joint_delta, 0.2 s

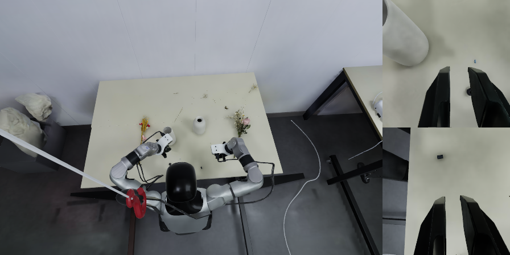R joints -74 -93 66 -4 41 8 74, 237 -187 128, -4 49 -87, 100 6 -1, 12. L joints -111 74 -89 -14 -99 48 -5, 304 73 139, 34 -46 -82, -81 -59 0, 17. Camera -106 -25 1160, 46 -3 -89, -7 -100 0

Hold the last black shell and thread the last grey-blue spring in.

R500500500500500500500499 L619442498399435397726499
